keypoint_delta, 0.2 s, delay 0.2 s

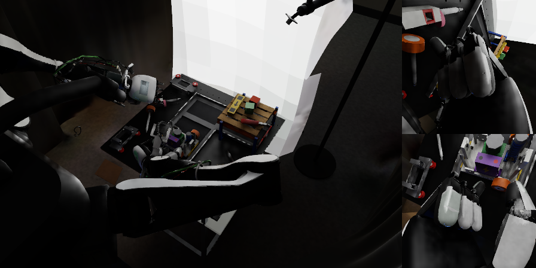R -100 842 632, 59 69 43, 80 -43 -42, 38, tips 36 102 71, 37 40 76, 23 74 6, 39 72 -7, 54 70 -19. L -210 846 873, 0 100 -2, 100 -1 -7, 46, tips 35 -109 75, 36 -38 79, 19 -74 13, 34 -73 -1, 49 -73 -14. Camera 899, 0 77 64, 100 0 0

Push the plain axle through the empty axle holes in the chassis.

R499500499493505502504499498t500500500 L497502499505501500492500501t500500500i500500500l500500500
